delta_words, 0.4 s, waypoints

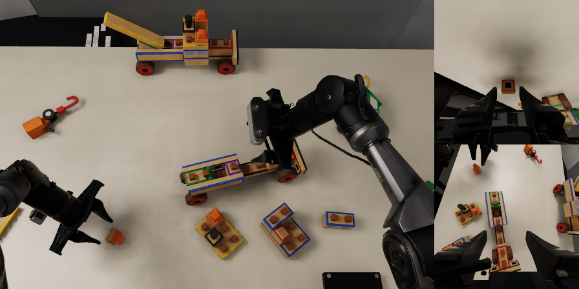R 86 683 335, -51 86 6, -7 -12 99, 76. L -249 821 184, 47 86 -21, 42 0 91, 45. Camera 865, 1 90 43, 100 -1 0

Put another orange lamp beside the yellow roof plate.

R right 0 open 1 L right 16 down 29 near 6 tipaway 0 open 1
